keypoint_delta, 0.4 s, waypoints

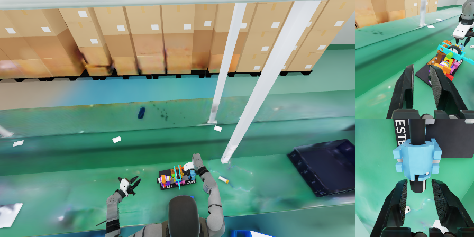R 126 1042 405, 8 99 -12, -16 13 98, 31. L -249 895 310, 59 23 78, 80 0 -60, 20. Camera 1129, -1 75 66, 100 1 0

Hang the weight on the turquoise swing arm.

R500501499503498496502500505 L500500500496500503503500497
